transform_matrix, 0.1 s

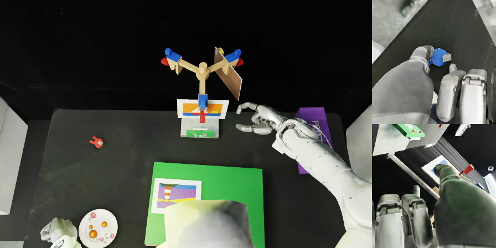R 594 -129 178, 4 84 -55, -99 10 9, 45, tips -52 -70 200, -47 -123 200, -22 -77 99, -1 -79 92, 17 -86 81. L 205 494 29, -7 63 -77, 99 11 0, 47, tips -50 71 198, -48 127 199, -20 76 100, 0 78 94, 19 84 83. Camera 49 44 1232, 45 1 -90, 2 -100 -1
right matrix: -0.135 -0.990 0.035 0.594 -0.537 0.103 0.837 -0.129 -0.832 0.094 -0.546 0.178; gripper: 0.045; thumb: -0.052 -0.070 0.200; index: -0.047 -0.123 0.200; middle: -0.022 -0.077 0.099; ring: -0.001 -0.079 0.092; little: 0.017 -0.086 0.081
left matrix: -0.081 0.994 -0.067 0.205 0.765 0.105 0.635 0.494 0.638 0.000 -0.770 0.029; gripper: 0.047; thumb: -0.050 0.071 0.198; index: -0.048 0.127 0.199; middle: -0.020 0.076 0.100; ring: 0.000 0.078 0.094; little: 0.019 0.084 0.083

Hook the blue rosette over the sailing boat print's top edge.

right matrix: -0.135 -0.990 0.035 0.594 -0.536 0.103 0.838 -0.129 -0.833 0.094 -0.545 0.178; gripper: 0.048; thumb: -0.051 -0.071 0.200; index: -0.047 -0.122 0.200
left matrix: -0.083 0.994 -0.066 0.206 0.764 0.106 0.636 0.494 0.640 0.002 -0.769 0.018; gripper: 0.049; index: -0.048 0.126 0.199
